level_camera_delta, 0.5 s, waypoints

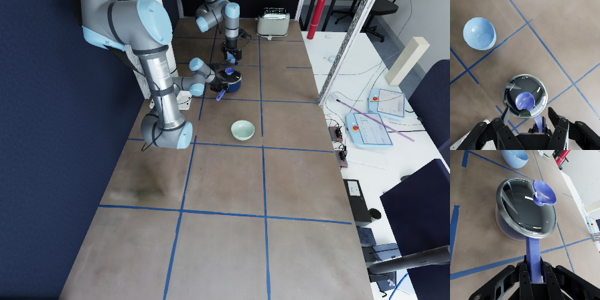R -3 921 1127, 54 81 24, 84 -49 -23, 28. L 33 791 1258, -1 100 1, 74 1 -68, 87. Camera 987, -1 82 58, 100 1 0

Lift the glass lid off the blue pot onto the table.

R502498500500500500472 L493568502499500499500
